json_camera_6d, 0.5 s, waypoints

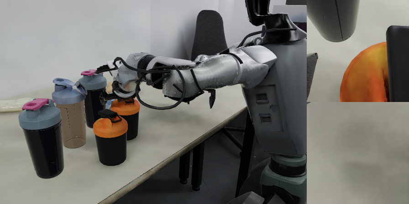R 170 6 951, -11 90 -42, -97 -19 -15, 82. L -111 -11 794, -35 32 88, 89 -19 42, 81. Camera 411, 0 -93 -37
{"right": {"position": [0.170, 0.006, 0.951], "rotation": [0.211, -0.390, -0.896, -0.971, -0.186, -0.148], "gripper": 0.082}, "left": {"position": [-0.111, -0.011, 0.794], "rotation": [-0.305, -0.927, 0.218, 0.885, -0.192, 0.424], "gripper": 0.081}}

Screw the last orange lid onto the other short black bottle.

{"right": {"position": [0.170, 0.006, 0.951], "rotation": [0.211, -0.390, -0.896, -0.971, -0.186, -0.148], "gripper": 0.082}, "left": {"position": [-0.098, -0.035, 0.757], "rotation": [-0.256, -0.961, 0.101, 0.884, -0.190, 0.426], "gripper": 0.082}}
